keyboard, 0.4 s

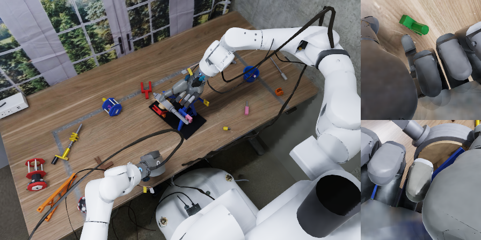R -50 850 555, -66 37 -65, -25 -93 -26, 77, tips -69 -111 238, -70 -206 237, -24 -130 145, -1 -129 144, 15 -132 138. L -129 1030 345, -44 87 23, 65 13 75, 36, tips -57 146 222, -57 191 222, -26 152 124, -7 162 127, 13 158 114. Camera 1093, 0 87 50, 100 0 0

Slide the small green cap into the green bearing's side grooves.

R> x42 L> d20 r8 w32 i4 e2 l3 z2
